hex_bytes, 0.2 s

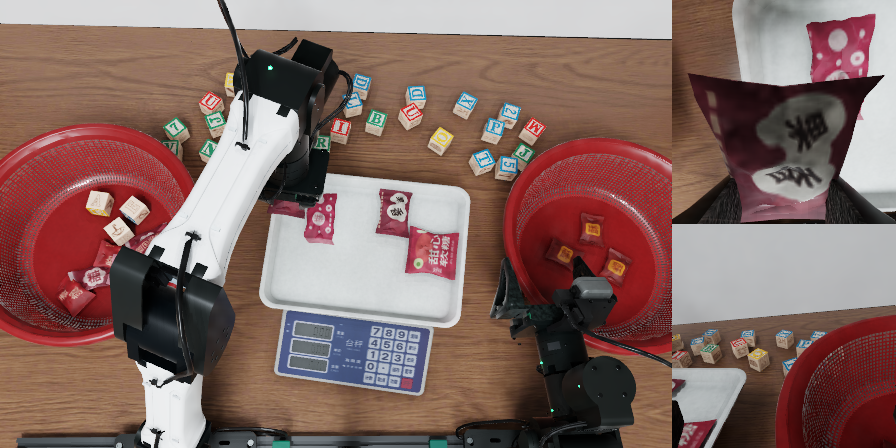R 305 727 215, -6 7 100, 99 9 6, 100. L -39 730 309, -1 100 -8, 99 0 -15, 40. Camera 913, 4 94 35, 100 -4 0

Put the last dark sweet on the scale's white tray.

800800800800800800000863A598C97CC7E5821A2B
